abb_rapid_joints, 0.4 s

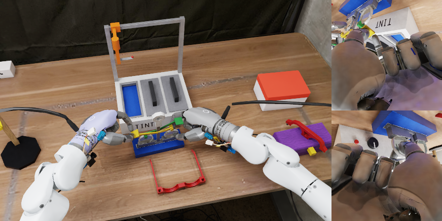R joints -49 -32 -27 -92 -32 9 9, 557 -43 68, 13 59 -80, -99 4 -13, 3, tips -55 -155 225, -54 -165 226, -30 -142 132, -9 -145 128, 10 -152 121. L joints 52 41 21 -105 22 3 -15, 552 84 118, 1 -57 -82, 100 2 0, 8, tips -50 164 211, -50 181 213, -24 158 120, -4 160 116, 15 165 107. Camera 37 98 885, 59 -13 -79, -22 -98 0
T_ROB_R: MoveAbsJ [-49.1,-32.4,-27.0,-91.7,-31.5,8.9,8.6], vmax, fine, tool0;
T_ROB_R: g_MoveTo 3.3;
T_ROB_R: Set_thumb [-55.5,-154.6,224.5];
T_ROB_R: Set_index [-53.8,-164.5,225.5];
T_ROB_R: Set_middle [-30.1,-142.0,132.0];
T_ROB_R: Set_ring [-9.4,-144.5,128.3];
T_ROB_R: Set_little [9.8,-151.6,120.6];
T_ROB_L: MoveAbsJ [52.0,41.4,20.6,-105.2,21.9,3.3,-14.6], vmax, fine, tool0;
T_ROB_L: g_MoveTo 7.8;
T_ROB_L: Set_thumb [-50.1,163.7,210.8];
T_ROB_L: Set_index [-50.5,181.1,213.2];
T_ROB_L: Set_middle [-24.5,157.6,119.8];
T_ROB_L: Set_ring [-3.6,159.6,116.1];
T_ROB_L: Set_little [15.4,165.4,107.4];

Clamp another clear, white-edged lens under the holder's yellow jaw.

T_ROB_R: MoveAbsJ [-49.0,-32.2,-27.2,-91.5,-31.8,9.0,8.5], vmax, fine, tool0;
T_ROB_R: g_MoveTo 0.0;
T_ROB_R: Set_thumb [-55.7,-154.1,224.8];
T_ROB_R: Set_index [-53.9,-164.7,225.6];
T_ROB_L: g_MoveTo 7.0;
T_ROB_L: Set_thumb [-50.2,163.7,210.8];
T_ROB_L: Set_index [-50.5,181.2,213.3];
T_ROB_L: Set_middle [-24.5,157.7,119.7];
T_ROB_L: Set_ring [-3.6,159.7,116.0];
